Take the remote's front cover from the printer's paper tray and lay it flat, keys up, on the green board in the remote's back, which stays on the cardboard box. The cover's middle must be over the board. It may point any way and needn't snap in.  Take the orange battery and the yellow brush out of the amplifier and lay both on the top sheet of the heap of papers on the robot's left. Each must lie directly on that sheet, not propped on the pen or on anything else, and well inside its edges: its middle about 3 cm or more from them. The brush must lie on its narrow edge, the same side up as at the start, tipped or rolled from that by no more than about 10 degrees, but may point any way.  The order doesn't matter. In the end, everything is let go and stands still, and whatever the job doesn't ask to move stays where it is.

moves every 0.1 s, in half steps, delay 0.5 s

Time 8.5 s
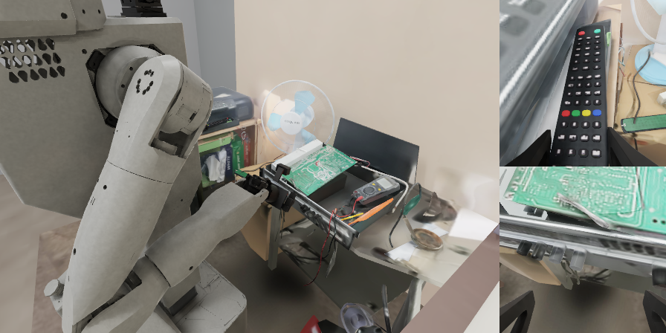C533 R529642420551562560575503434089e427622311 L440627548558540571571519432045e345633425

L502504496
L502504496
L502502498
L502502498
hold
L502504496
L502504496
L505492494
L507482491
L522484464498498500490
L534490443
L532492447
L529504459502496498490
L532516461504492500490
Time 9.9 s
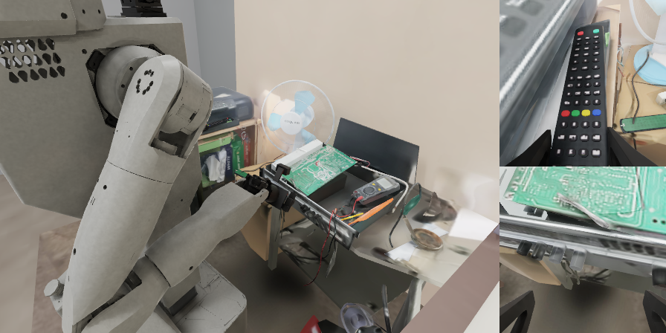C533 R529642420551562560575503434089e427622311 L441627547558542570571518432045e347633423

L539520458502492500490
L542534466500494498490
L534546488502492500490
L530552497502492500490
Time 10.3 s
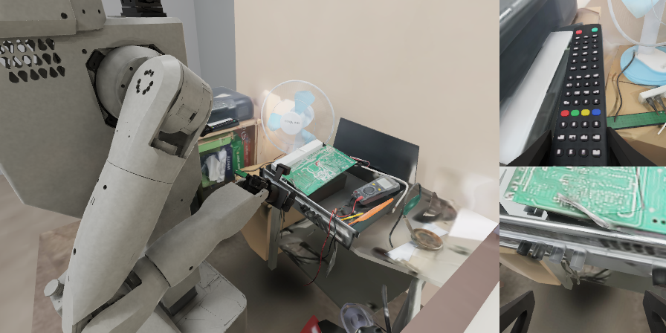C533 R529642420551562560575503434089e427622311 L448627537558541570571517431045e350634418

L535552496502492498490
L541548494504492498490
L541546494502494498490
L539546496502494498490
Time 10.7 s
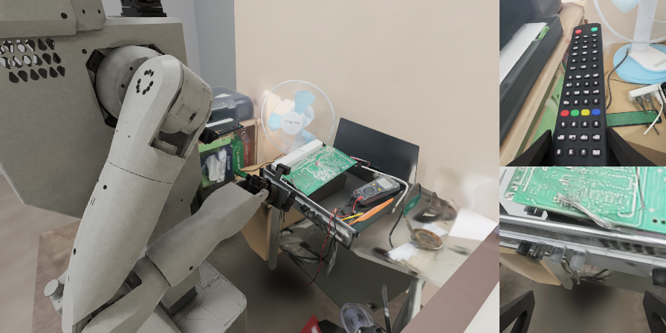C533 R529642420551562560575503434089e427622311 L456635530555542572573517434045e355635412

L536548500504492500490
L536548498504492500490
L539552496502494498490
L536554498502492498490e525506509
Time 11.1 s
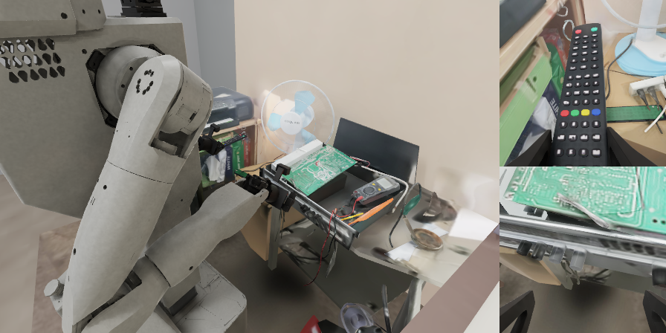C533 R529642420551562560575503434089e427622311 L465649527552543574576517437045e363636408

L530552501504492500490e521506514
L532552501504494498490
L530554503504492498490
L530552503504492500490
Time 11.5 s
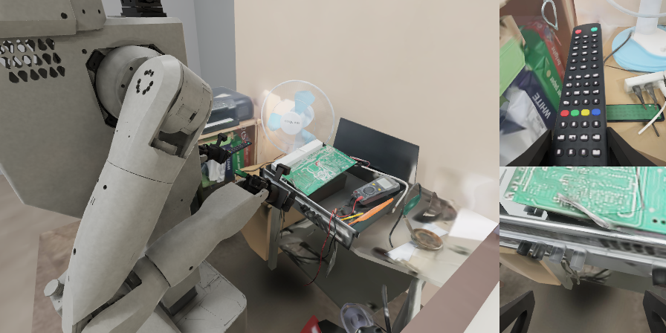C533 R529642420551562560575503434089e427622311 L472659526549542577578518440045e369637407

L530554503502494500490e523506527
L528554505502494498490e518506534
L523550513504494498490
L506528519504494500490
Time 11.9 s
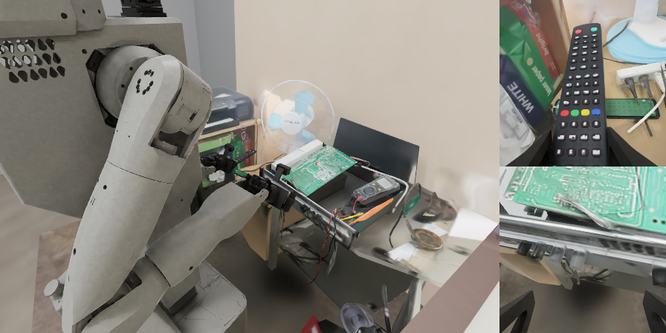C533 R529642420551562560575503434089e427622311 L479674524544542580581519445044e375638409

L504522517
L504520517e497504532
L504518521e494504538
L498514522
